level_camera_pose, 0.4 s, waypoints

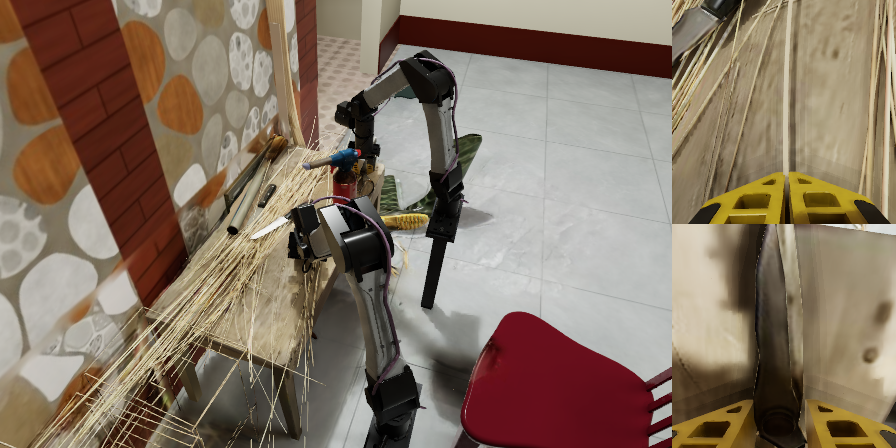R 90 900 1249, 2 100 -3, 98 -2 -18, 23. L -85 898 899, -20 69 70, 97 22 6, 1. Camera 1324, 0 67 74, 100 0 0
R522725562502600497598498482023 L479724475480569570597522506001

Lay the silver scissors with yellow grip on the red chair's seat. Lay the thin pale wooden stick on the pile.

R529695565497600504599503490000 L471698476482565574597526502000
